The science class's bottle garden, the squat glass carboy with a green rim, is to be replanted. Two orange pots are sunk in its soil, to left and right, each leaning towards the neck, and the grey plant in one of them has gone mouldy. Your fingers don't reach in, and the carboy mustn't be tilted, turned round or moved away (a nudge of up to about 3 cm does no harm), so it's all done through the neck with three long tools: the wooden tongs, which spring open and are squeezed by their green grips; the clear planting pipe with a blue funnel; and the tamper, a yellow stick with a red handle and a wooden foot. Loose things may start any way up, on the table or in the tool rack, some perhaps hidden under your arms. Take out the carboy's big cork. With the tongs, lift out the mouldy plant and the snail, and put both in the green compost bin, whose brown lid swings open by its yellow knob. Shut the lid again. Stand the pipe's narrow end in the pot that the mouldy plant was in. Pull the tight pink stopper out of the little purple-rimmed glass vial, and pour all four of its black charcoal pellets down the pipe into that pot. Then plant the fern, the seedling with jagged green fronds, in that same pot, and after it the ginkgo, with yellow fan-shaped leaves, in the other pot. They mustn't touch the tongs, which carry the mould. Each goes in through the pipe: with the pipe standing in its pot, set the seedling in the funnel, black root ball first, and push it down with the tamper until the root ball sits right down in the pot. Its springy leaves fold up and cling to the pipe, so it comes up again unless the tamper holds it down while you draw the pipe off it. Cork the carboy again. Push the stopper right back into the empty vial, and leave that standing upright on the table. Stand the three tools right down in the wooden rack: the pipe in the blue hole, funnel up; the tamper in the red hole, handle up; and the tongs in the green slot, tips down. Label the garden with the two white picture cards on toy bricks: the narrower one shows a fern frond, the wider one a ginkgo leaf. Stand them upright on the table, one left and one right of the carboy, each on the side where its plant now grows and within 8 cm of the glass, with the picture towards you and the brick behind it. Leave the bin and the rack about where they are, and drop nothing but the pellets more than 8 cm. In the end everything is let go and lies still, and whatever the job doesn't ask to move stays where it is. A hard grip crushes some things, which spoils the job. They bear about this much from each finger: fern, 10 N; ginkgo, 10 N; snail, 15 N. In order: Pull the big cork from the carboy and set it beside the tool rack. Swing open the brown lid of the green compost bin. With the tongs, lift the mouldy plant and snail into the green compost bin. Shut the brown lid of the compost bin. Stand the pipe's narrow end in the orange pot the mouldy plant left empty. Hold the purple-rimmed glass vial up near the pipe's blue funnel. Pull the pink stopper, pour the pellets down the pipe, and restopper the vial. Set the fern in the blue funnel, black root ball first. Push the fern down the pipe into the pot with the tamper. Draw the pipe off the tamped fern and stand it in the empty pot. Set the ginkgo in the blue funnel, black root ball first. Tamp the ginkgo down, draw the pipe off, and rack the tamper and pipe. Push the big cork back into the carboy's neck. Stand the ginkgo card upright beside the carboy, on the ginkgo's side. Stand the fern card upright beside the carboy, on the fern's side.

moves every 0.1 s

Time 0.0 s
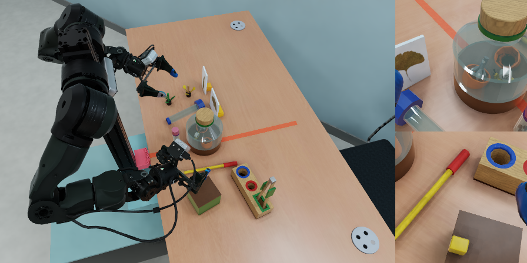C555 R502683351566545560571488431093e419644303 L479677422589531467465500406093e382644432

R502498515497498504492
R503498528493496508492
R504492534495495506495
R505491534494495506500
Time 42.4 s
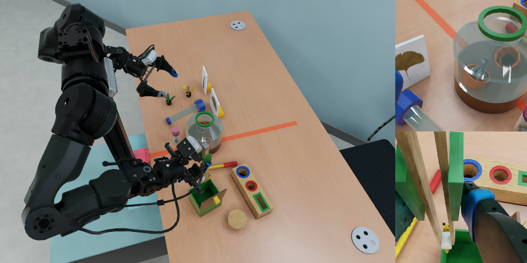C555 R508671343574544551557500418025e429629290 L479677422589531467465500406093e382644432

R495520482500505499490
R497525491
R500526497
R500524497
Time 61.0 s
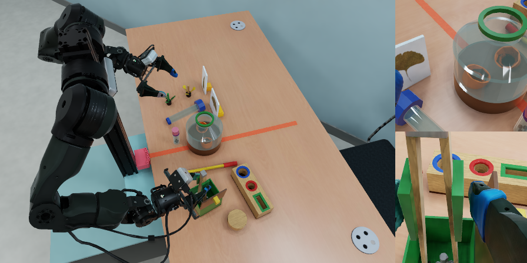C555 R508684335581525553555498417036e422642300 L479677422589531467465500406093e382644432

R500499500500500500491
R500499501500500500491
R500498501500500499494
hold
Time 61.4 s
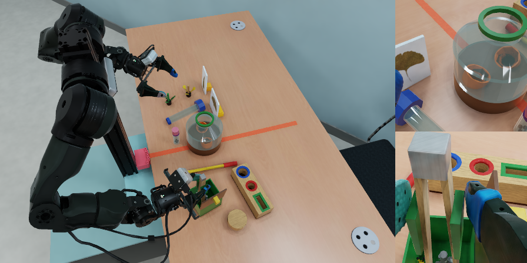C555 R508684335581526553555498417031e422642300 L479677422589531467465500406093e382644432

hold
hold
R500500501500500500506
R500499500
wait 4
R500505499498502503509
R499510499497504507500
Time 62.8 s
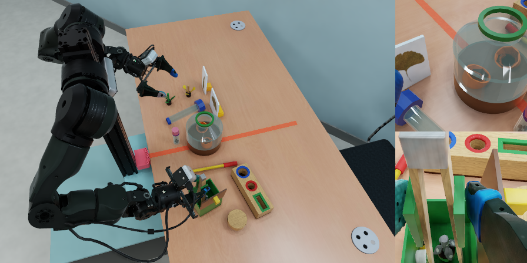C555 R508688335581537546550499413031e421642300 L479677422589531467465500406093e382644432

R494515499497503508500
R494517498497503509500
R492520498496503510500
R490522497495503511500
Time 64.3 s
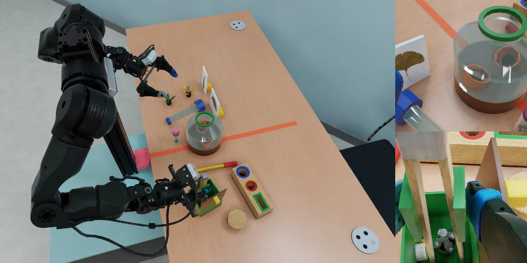C555 R509690335580544540545499411031e422643301 L479677422589531467465500406093e382644432

R490516496498500507500
R491516496498500507500
R491515496498500506500
R491515496497500506500
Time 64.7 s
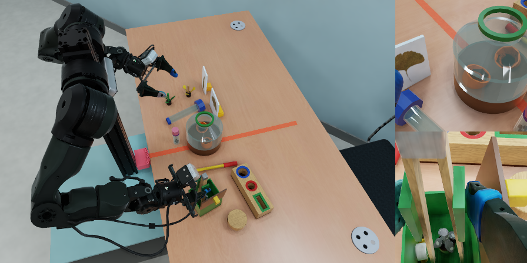C555 R509690335580544540545500411031e421643301 L479677422589531467465500406093e382644432

R491515496497500506500
R491514497497500506500
R491514496497500506500
R491514497498500506500
R491514497498500506500
R491514496498500506500
R491514496498500506500
R491514496497500506500
R491514497497500506500
R496505498499500503500
R500495500500500500500
R501483500
R503471501
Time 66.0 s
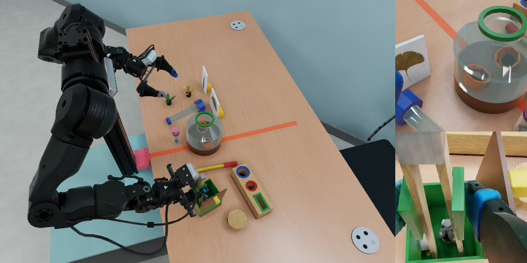C555 R507690335578548540545500411030e421642301 L479677422589531467465500406093e382644432

R507454503501499497500
R509445504501499496500
R510448504500499495490
R511455505500499496490
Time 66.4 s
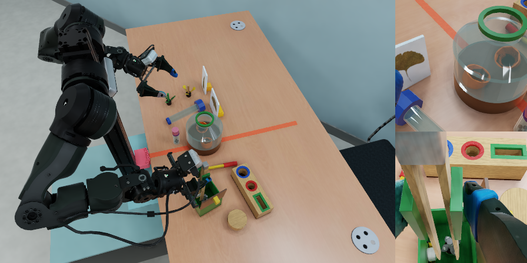C555 R509673336578548540545501411026e421637297 L479677422589531467465500406093e382644432

R516468507500499497473
R520476510500499496475
R529483513501500496478
R535486517502499496478
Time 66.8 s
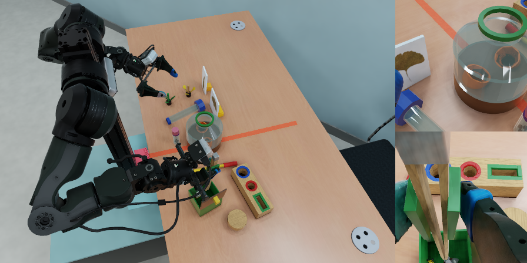C555 R517667339578548540545500411023e429639295 L479677422589531467465500406093e382644432

R536488516501499496478
R538491510501500496490
R540492506501500496490
R542493502501501496490
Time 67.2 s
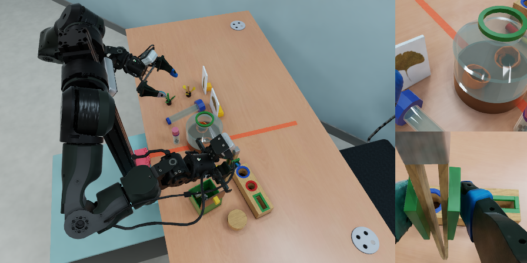C555 R530666342579547540545500411023e443643295 L479677422589531467465500406093e382644432

R527492502501501497490
R526494495501501497490
R531497489501501496490
R537498484501502496490
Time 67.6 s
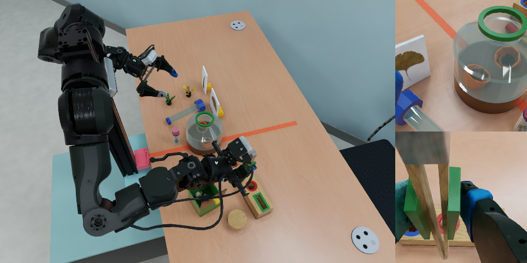C555 R539667340580546539544500410023e450645296 L479677422589531467465500406093e382644432

R535498483501502496490
R530498484501502496490
R525498486501502496490
R520497490502501496490
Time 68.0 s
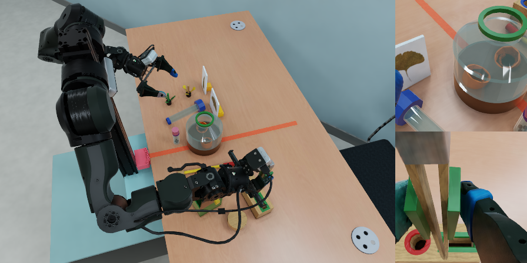C555 R551669333582544537542499409023e458646298 L479677422589531467465500406093e382644432

R516499494502501497490
R512501496501501497490
R508500499501500497490
R505500500502500497490
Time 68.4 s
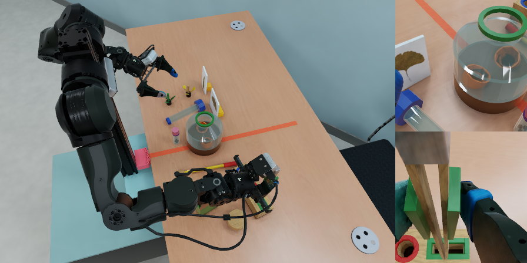C555 R554671331582544536541499409023e460647300 L479677422589531467465500406093e382644432

R504500501502500497490
R503501502
R503501502
R504501502
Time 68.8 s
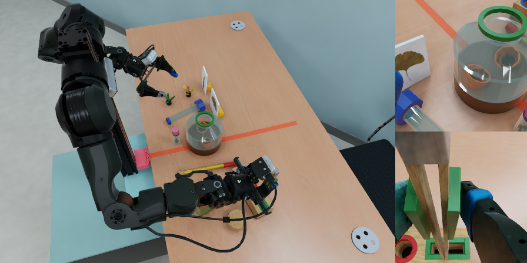C555 R554674331582543536541499409023e460647301 L479677422589531467465500406093e382644432

R504499501
R503496501
R503493502
R503493502
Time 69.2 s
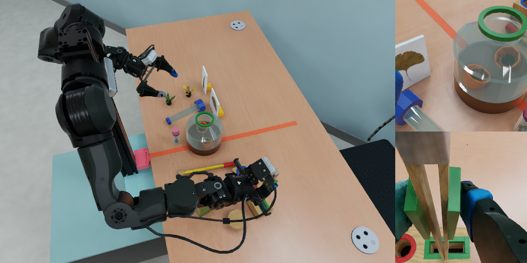C555 R554675331582543536541499409023e460648301 L479677422589531467465500406093e382644432

R503493502
R503493502
R503494501
R502496501
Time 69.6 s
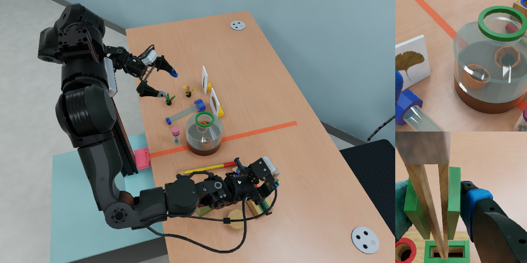C555 R555674331583542537541499409023e460648301 L479677422589531467465500406093e382644432

R501497501
hold
hold
R501500499
R501500498
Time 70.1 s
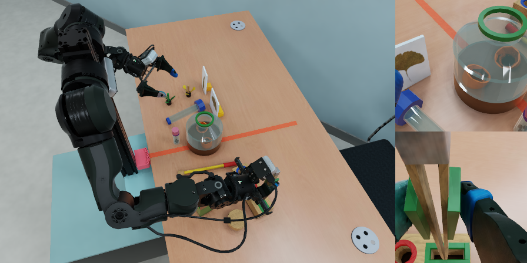C555 R555674332583541537541499409023e460648301 L479677422589531467465500406093e382644432

R502507499
R502515499
R501513500
R500512500
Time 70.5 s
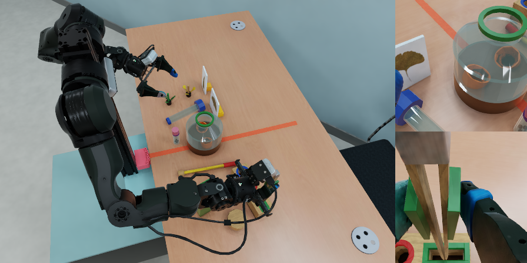C555 R556677332584541537541499409023e461649303 L479677422589531467465500406093e382644432

R502510500
R500509500
R500509500
R501508500
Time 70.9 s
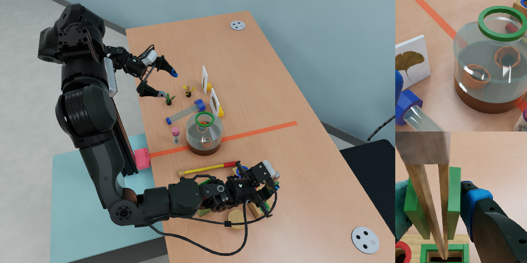C555 R556679332584540537541499409023e461650304 L479677422589531467465500406093e382644432

R500510501
R500509501499500501490
R500508501498499501490
R500509502497499501490
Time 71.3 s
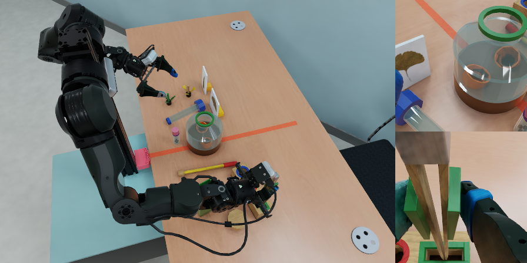C555 R557682332583541537542497409023e462650305 L479677422589531467465500406093e382644432

R500506501
R499504501
hold
hold
R500507500
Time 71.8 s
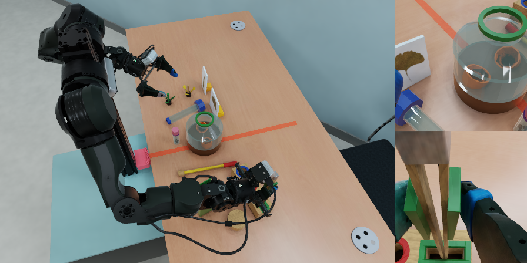C555 R557683333583542537542497409023e462651305 L479677422589531467465500406093e382644432

R501511500
R501513500
R501510500
R501509500
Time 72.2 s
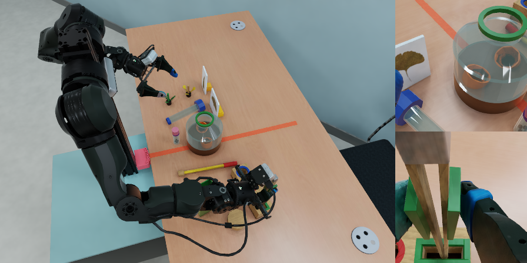C555 R557687333583542536542496409023e463651307 L479677422589531467465500406093e382644432

R500508500
R500508500
R500508500
R500506500500500501529
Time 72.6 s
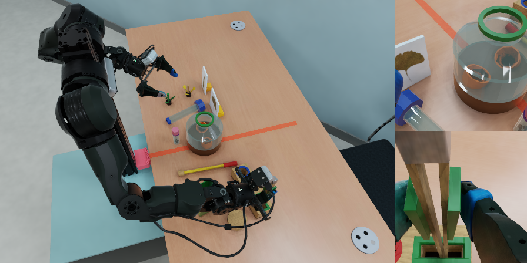C555 R557690333583542536542496409025e464652308 L479677422589531467465500406093e382644432

R500503500500500501529
R500501500500500500523
R499501499500500500505
R499502499
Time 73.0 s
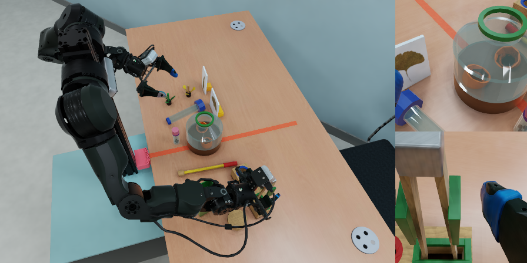C555 R558689333583542537542497409050e464652308 L479677422589531467465500406093e382644432

R499502499
hold
hold
hold
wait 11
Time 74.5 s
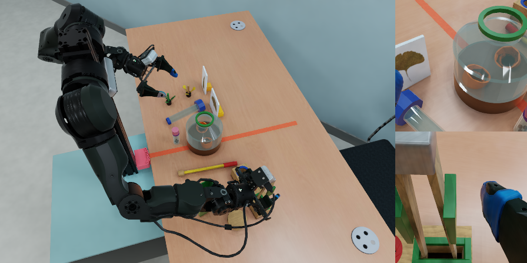C555 R558690333583542537542497409050e463652307 L479677422589531467465500406093e383644432

R488494495 L503505503499498504470
R475488489500500501500 L506509505498495509470
R469483484 L509509506498494510481
R480487490 L507504503499496505500
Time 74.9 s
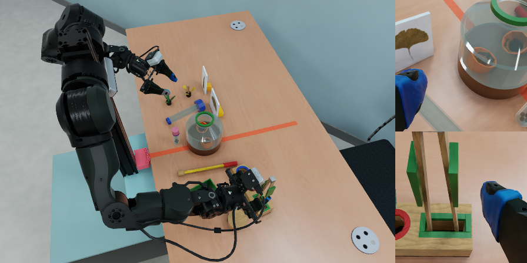C555 R549686329582543537542497409050e456649301 L480681424587541472471495404063e384646432

R479491490497497504460 L508505503498496506500
R473491485495495509460 L509510505497494510500
R473489480493494508463 L510509506498494509500
R472490482493493509482 L510509506498494510500
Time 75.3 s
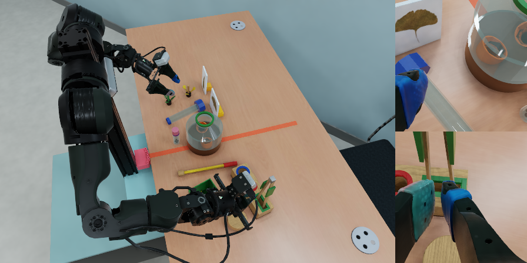C555 R539683323575554539548496412002e450640293 L483685426582552477480489403062e388649433

R469494482493493512500 L510511506497493512500
R474494484493494509500 L510508505497494509500
R473500486493494510500 L511510506497494510500
R468506485493492513500 L511514507497492513500
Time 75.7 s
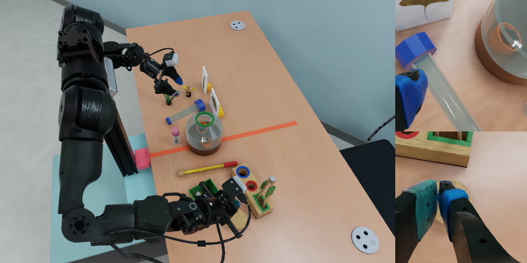C555 R528683317562568539556496418000e447630288 L486689429575564483491483402062e395654434

R476504488494494509500 L510509506498494509500
R480512492495494508500 L510510505497494510500
R478522497496493510500 L511516508496492514500
R485517496497496507500 L510510505497494509500
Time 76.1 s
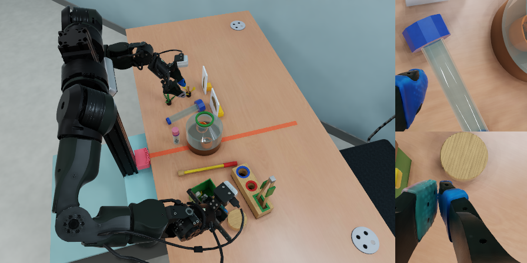C555 R519688314550577540564499423000e446626286 L490694431565575487504479402062e404658435

R488515499498497505500 L510509505497494509500
R488515501498496505500 L510514507497492514500
R486514506498497504500 L514516509496491515500
R491506510 L515516509496491515500
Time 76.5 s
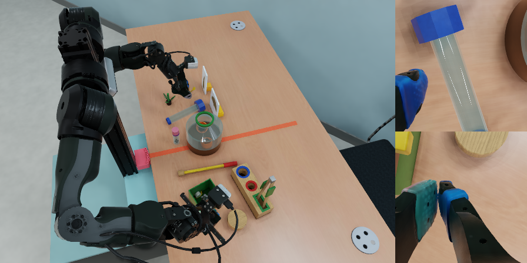C555 R515694315544581539567500426000e446626286 L493699434551585489519476405062e414661436

R489501520e497496499 L514517509496490517500
R484502525e495497499 L514517509496490517500
R481502528 L514517509497491516500
R483501528 L513517510497491516500e538492508
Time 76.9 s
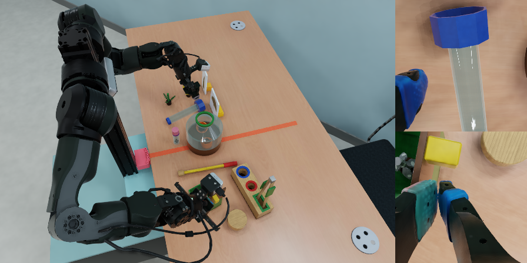C555 R510694323545581539566499425000e444626286 L498706438531594490536478409062e429662437

R482505528 L513517509496491517500e540489508
R482507528 L512517511497491518500
R483511527 L508510507498493510500
R487512526 L503503500499498503500
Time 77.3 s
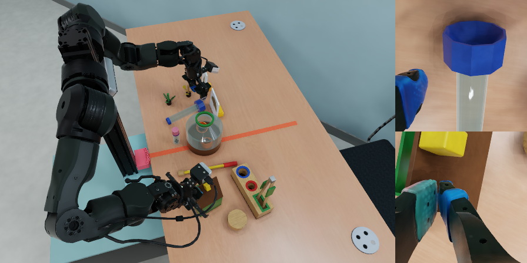C555 R503698332544581538567499426000e442630288 L502711441516598488548482414062e441658438

R489516521
R492516516
R495514511 Le500496507
R498508505 Le500495508
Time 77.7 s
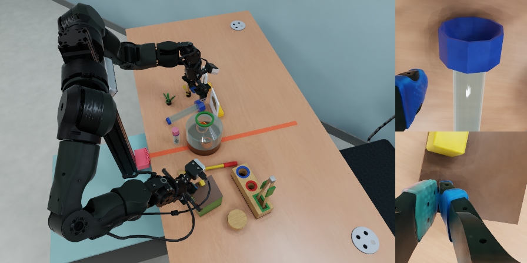C555 R499704338543581539567500426000e440635290 L502711440515598488548482414062e441658439

R499507503 L499501503
R501507502 L502499502
R500508502
R500507502
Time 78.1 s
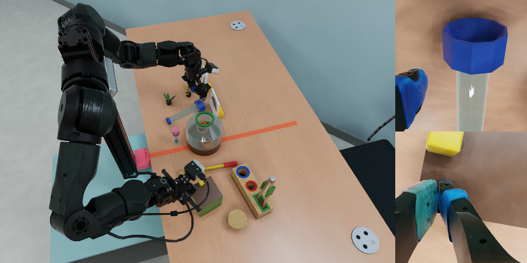C555 R499707338543581539567500426000e440638291 L502711440515598489548483414062e441657440

R500507503
R500507503 Le500495508
R500507502 Le500495508
R500504501 L499500503
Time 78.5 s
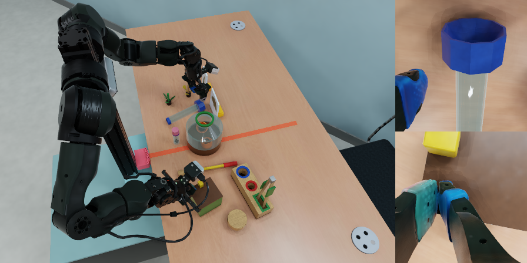C555 R499710339543581539567500426000e440640292 L502711440515598488548482414062e441656441

hold
hold
hold
hold
hold
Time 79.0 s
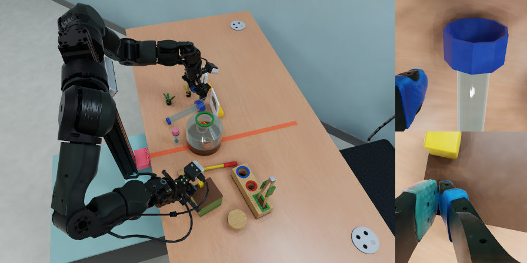C555 R499710339544581539567500426000e440640293 L502711440515598488548483414062e441656442

hold
hold
hold
R499486499 L500507498
R498472498 L501513498
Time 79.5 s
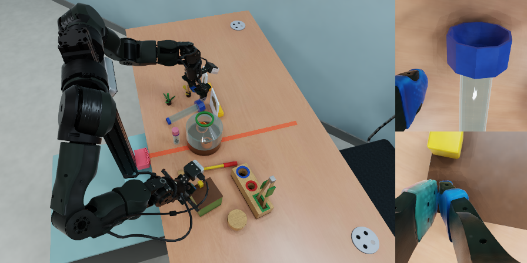C555 R499707339543581539566501425000e440638292 L502713441516598489549483415062e441656441

R499465498 L500515496
R498475499 L500511495
R498488500 L501512495
R499496500 L502515495
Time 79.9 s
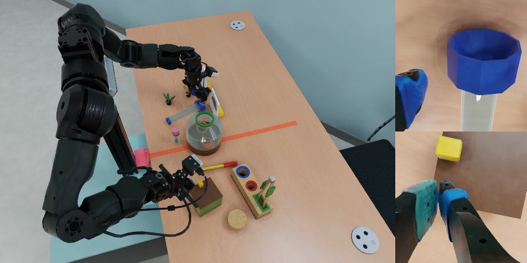C555 R498700339544581539567500426000e440632289 L502717441515598489549483415062e442657440

L501515494
R501498500 L501509495
R501498500 L501507496
L502507496
